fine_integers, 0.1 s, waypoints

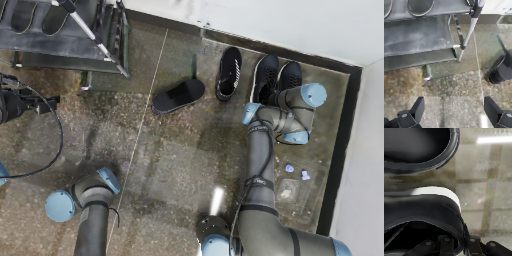R 606 -352 99, -2 25 -97, -100 4 3, 14. L 374 359 422, 47 -2 -88, 1 -100 3, 88. Camera 336 -112 1079, 9 3 -100, 27 -96 0
60564,-35164,9880,-20508,21472,2851,1438,37400,35898,42245,30206,235,7521,8758

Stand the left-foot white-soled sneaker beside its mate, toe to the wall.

60653,-35081,9222,-20508,21473,2860,7,37400,35898,42246,30206,235,7521,8760
